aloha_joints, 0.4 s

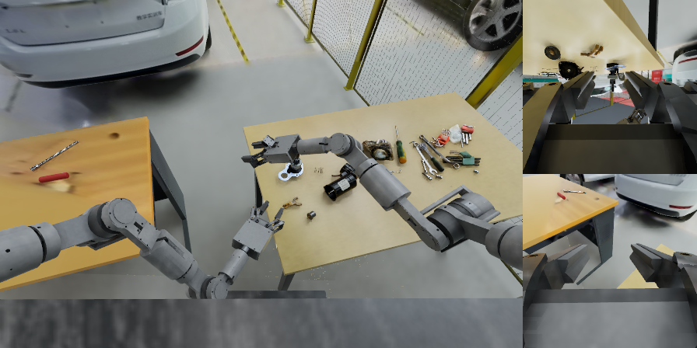R joints 134 -90 -102 -49 57 46 -53, 689 37 166, 39 72 -57, 88 -47 0, 60. L joints 41 102 47 -59 18 78 38, 507 -48 75, 83 -45 -34, 47 88 0, 45. Torso joints 22. Base. Camera 108 -1 869, 57 0 -82, 0 -100 0
[0.720, 1.786, 0.815, -1.032, 0.312, 1.358, 0.661, 0.61, 2.331, -1.562, -1.781, -0.852, 0.996, 0.806, -0.921, 0.81, 0.022, 0.000, 0.000, 0.000]

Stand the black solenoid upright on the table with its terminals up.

[0.720, 1.787, 0.815, -1.032, 0.312, 1.358, 0.660, 0.63, 2.331, -1.562, -1.781, -0.852, 0.996, 0.806, -0.921, 0.84, 0.022, -0.003, -0.007, 0.039]
